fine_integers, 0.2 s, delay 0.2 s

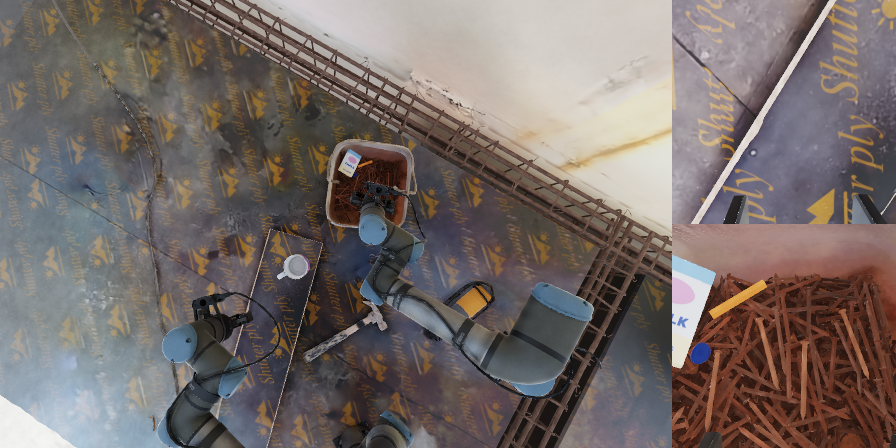R 744 -198 104, 35 -35 -87, -71 -70 0, 87. L 618 379 212, -7 -14 -99, -23 -96 15, 60. Camera 637 19 1281, 7 -4 -100, -51 -86 0
74377,-19841,10372,26392,-11044,7023,8700,61828,37868,21214,29712,-3478,-726,5968

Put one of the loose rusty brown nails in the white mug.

74746,-20299,9492,26294,-11238,7022,8360,61816,37873,21201,29712,-3476,-729,5969
